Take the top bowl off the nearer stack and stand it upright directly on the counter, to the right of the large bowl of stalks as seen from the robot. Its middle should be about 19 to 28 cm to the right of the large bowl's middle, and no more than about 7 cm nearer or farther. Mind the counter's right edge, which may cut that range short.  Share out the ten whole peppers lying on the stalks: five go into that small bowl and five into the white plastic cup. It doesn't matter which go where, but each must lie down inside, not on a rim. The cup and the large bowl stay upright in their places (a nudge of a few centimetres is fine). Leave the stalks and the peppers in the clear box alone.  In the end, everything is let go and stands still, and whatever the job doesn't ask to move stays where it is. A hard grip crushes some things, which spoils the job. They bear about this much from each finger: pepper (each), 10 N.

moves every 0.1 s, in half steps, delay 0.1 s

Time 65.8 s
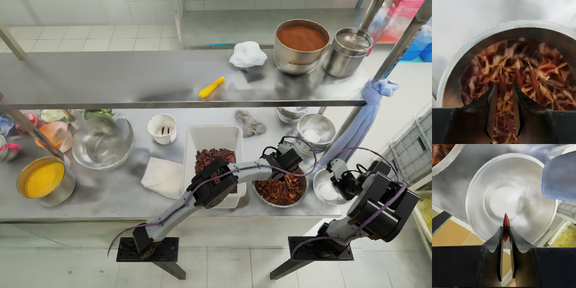C558 R616743353479582553579482559008 L563756372525580554591500458023

L494520501
L496506501500498502485
L498506502500498502485
L496506499500500502490
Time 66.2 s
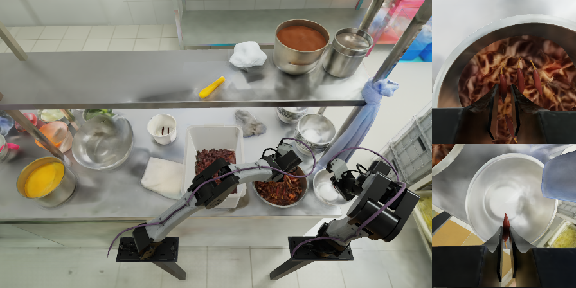C558 R616743353479582553579482559008 L563757372524580554591500459009

L494508499
L494486499
L492466498
L491430496
L489394496
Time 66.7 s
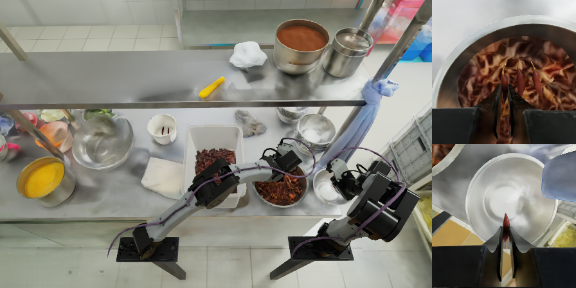C558 R616743353479582553579482559008 L563757372524581554591501459009

L477358491502498502500
L471324490505496497500
L484334497508496491500
L472330496511492488500
